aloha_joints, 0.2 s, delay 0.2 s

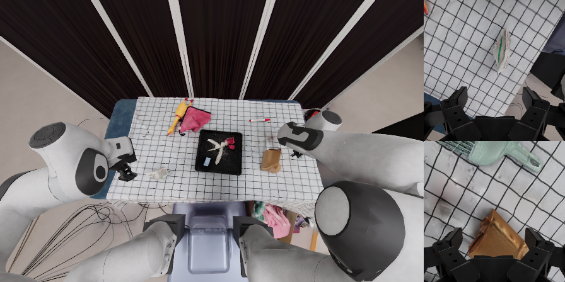R joints 1 13 -22 -136 8 148 -11, 469 -440 106, -1 -1 -100, -87 -49 1, 85. L joints 22 -40 -7 -161 -6 121 37, 309 331 263, 0 0 -100, -89 -46 0, 75. Camera 194 -15 852, 38 1 -92, 3 -100 0
[0.383, -0.698, -0.120, -2.815, -0.098, 2.115, 0.648, 0.88, 0.011, 0.228, -0.376, -2.374, 0.137, 2.580, -0.200, 1.00]

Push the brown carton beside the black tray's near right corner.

[0.383, -0.698, -0.120, -2.815, -0.098, 2.115, 0.648, 0.88, -0.067, 0.417, -0.276, -2.338, 0.266, 2.726, -0.290, 1.00]
